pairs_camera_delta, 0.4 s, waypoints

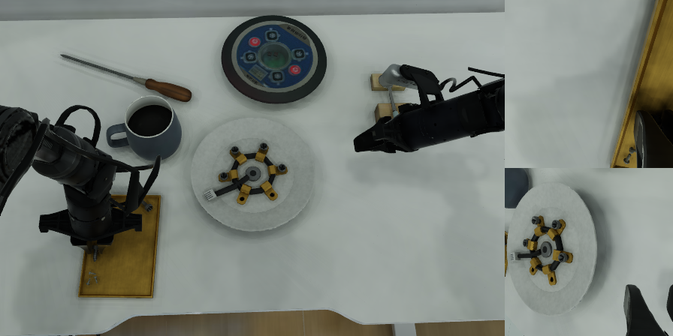R 184 -41 870, -66 19 73, 74 -4 67, 26. L -248 120 866, -16 56 82, 98 1 19, 12. Camera 863, 2 -41 -91

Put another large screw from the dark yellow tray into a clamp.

R: position x=+0 y=+0 z=+0 rotation rx=+0.1 ry=+0.0 rz=+0.0 grip=+1 | L: position x=+5 y=-20 z=-54 rotation rx=+0.9 ry=+0.9 rz=-0.8 grip=-12
